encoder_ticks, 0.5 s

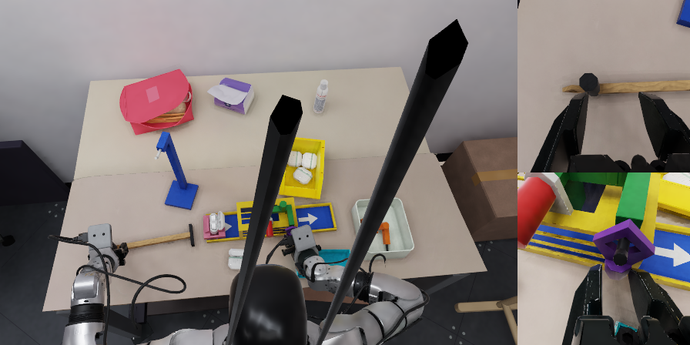R joints -43 -66 67 -33 78 4 -48, 290 -90 51, 78 26 -58, 31 -95 -2, 21. L joints 12 83 25 0 -83 50 3, 270 370 90, 67 11 -73, 12 -99 -4, 45. Camera -49 21 1004, 49 -3 -87, -5 -100 1
1559,1296,2806,1668,2933,2095,1499,21,2183,2988,2327,2043,1109,2622,2079,45

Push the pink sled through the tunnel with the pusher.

1559,1296,2806,1668,2933,2095,1499,7,2192,2967,2306,2108,1174,2558,1990,43
